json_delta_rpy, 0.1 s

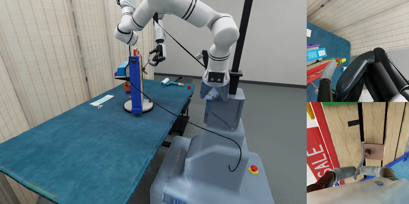R 411 -31 318, 69 55 -48, -52 -10 -85, 6, tips -1 99 112, -14 107 145, -15 87 76, -34 79 72, -51 80 66. L 509 47 583, 55 -72 -41, -3 -51 86, 88, tips 6 71 142, 17 149 151, 21 87 84, 37 78 73, 54 80 67. Camera 1 906 486, 34 -85 -40, -93 -37 -1

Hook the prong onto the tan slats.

{"right": {"position": {"x": -1.3, "y": -0.7, "z": -2.1}, "rotation": {"roll": 0.6, "pitch": -1.8, "yaw": 0.1}, "grip": 0.00}}
